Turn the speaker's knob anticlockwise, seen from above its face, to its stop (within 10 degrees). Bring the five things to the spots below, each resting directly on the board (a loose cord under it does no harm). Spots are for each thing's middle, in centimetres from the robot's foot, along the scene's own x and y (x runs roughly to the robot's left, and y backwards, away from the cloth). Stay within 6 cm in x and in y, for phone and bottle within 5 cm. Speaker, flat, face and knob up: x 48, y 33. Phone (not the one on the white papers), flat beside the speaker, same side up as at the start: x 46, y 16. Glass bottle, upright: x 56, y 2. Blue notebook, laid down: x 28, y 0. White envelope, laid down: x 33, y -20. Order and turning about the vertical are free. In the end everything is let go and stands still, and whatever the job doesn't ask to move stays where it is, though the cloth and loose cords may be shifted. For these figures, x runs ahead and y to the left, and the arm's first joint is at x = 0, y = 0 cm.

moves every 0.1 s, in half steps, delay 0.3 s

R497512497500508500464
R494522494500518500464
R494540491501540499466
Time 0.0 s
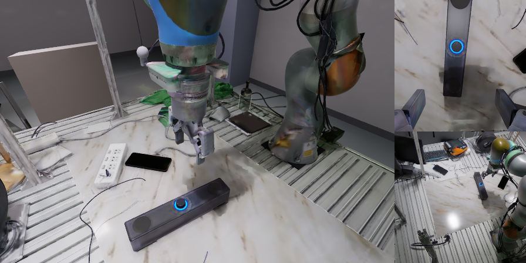C535 R497587350499600499559500419087e573463407

R496550490501558499482
R495556489500572497500
R495556489500584497500
R492556491501588499500
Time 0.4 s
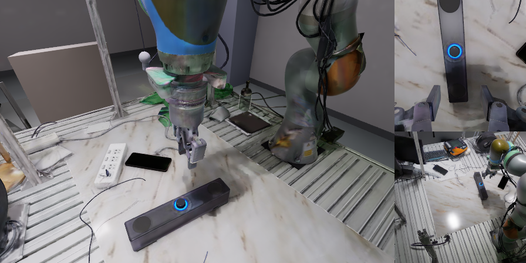C535 R495591348498600499540500408053e571464404

R493556490501588499500
R495556489501588499500
R493558490501588499500
R492558489501576499500
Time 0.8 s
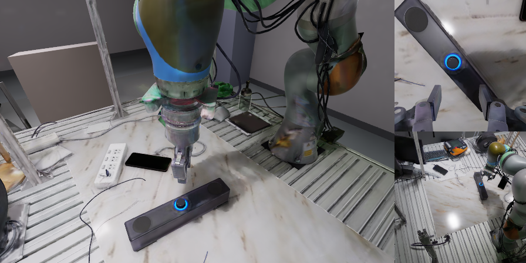C535 R493601346499600499478499403052e568467397

R490556490501564499500
R492548491501540499500
R494540494500518500500
R496522496500506500500
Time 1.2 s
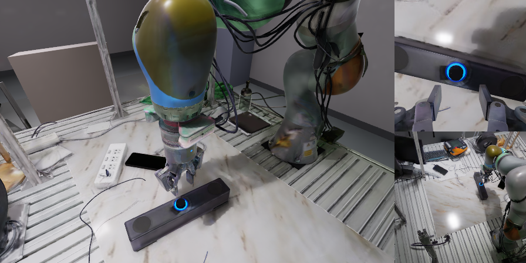C535 R492612343499600500426499433052e565471390

R501510501
hold
hold
hold
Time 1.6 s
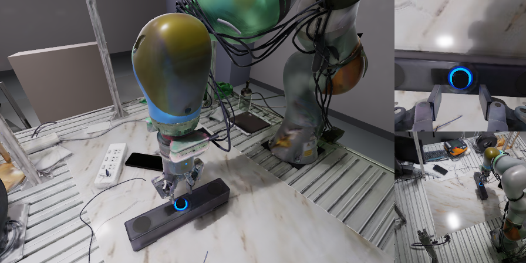C535 R491618342499600500417499444052e563474386

R500512500
R501524499
R503532500
R506536503
R506530500
R506522500
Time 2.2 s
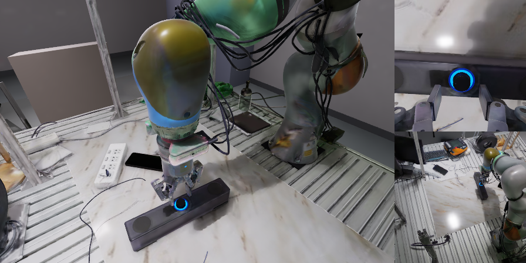C535 R490620342499600500417499444052e562475385

R504512501499502499460
R504506501499502499460
R500504503500500500460
R500502500500500500466
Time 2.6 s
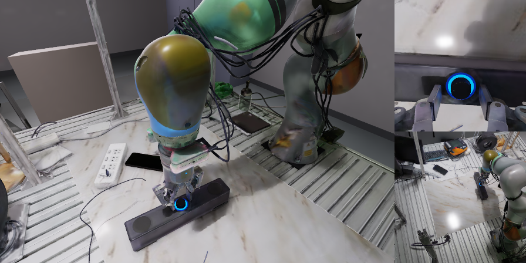C535 R491625342499600500417499444051e561476383

R501502501501500499473
R501502501501500499473
R501504501500488500473
R501504501500478500490
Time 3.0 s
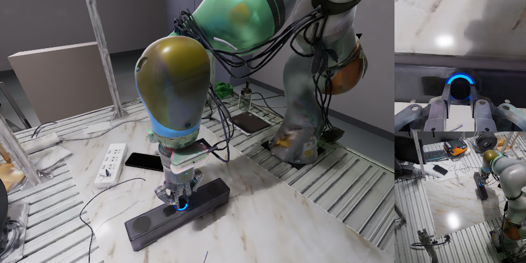C535 R491626342500600500417500444027e560476383

R501504501500460500490
R501504501500446500490
R500504500500442500490
R500504500500442500490
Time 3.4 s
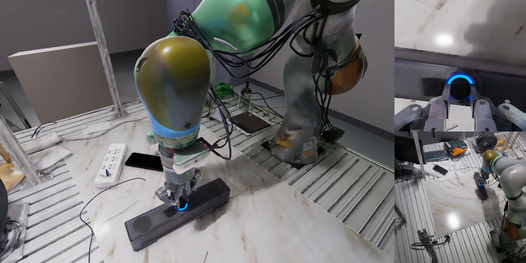C535 R491626342500600500425500434027e560476384

R500504500500442500490
R500504500499442499490
R500504500499440499490
R499504499500440500490
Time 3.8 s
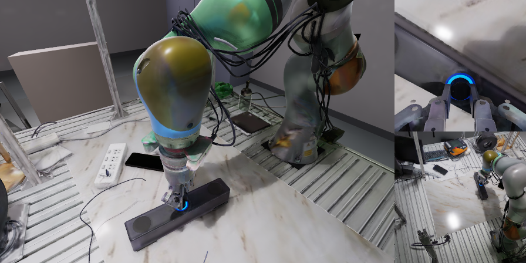C535 R491626342499600500460500408027e558476387

R499504499500442500490
R499504499499442499490
R499504499499442499490
R500504497500442500490
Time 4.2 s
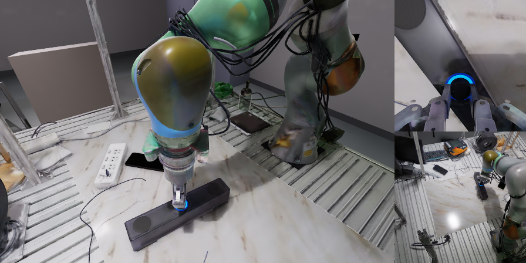C535 R491626342500600500505500400027e555476391

R500500500500500500490
R500500500500500500490
R499500501501472501490
R500500500500488500490
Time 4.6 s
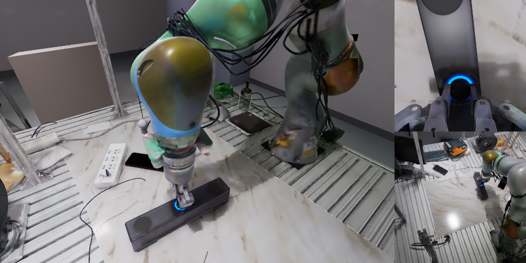C535 R491626342500600500533500406027e553476393

hold
hold
hold
R500498500500500500540
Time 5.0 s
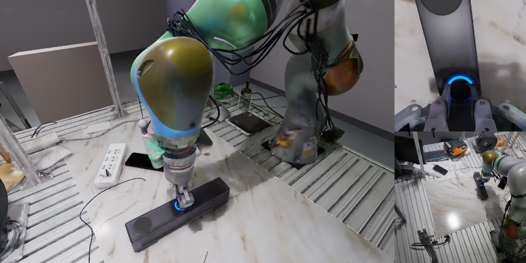C535 R491626342499600500538500408027e553476393

R500498500500500500540
R500498500500500500540
R500498500500500500540
R500498500500500500539
R500498500500500500526
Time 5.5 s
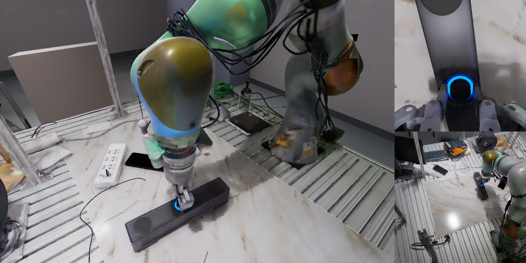C535 R491626342500600500538500408042e553476393

R500498500500500500514
hold
hold
hold
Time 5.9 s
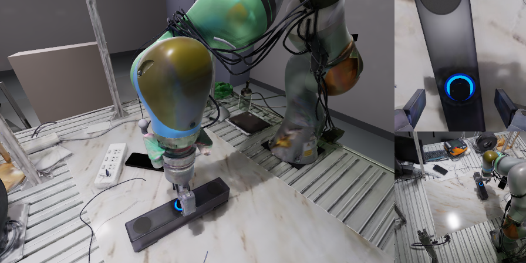C535 R491626342500600500538500408087e553476393

R499500499500490500500
R500500497500482500500
R500500497500480500500
R501502496499478499500
R501502499499486499500
hold
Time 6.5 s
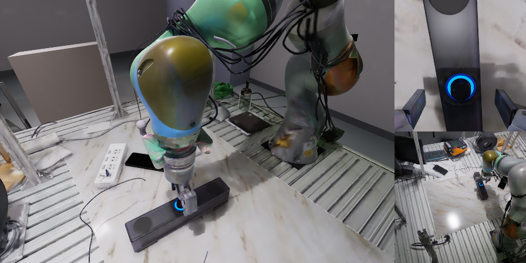C535 R491625342500600500546500411087e553476394

hold
hold
hold
hold
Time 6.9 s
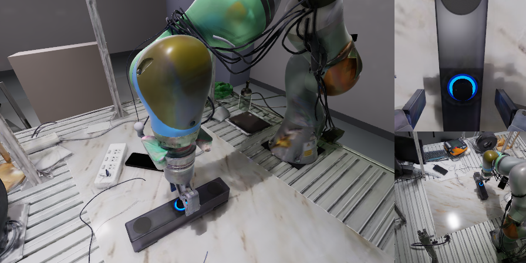C535 R491625341500600499553499415087e552477394

R500518500
R500532500
R503544503
R504546504
R504538504
R504528501
R500514500501502501460
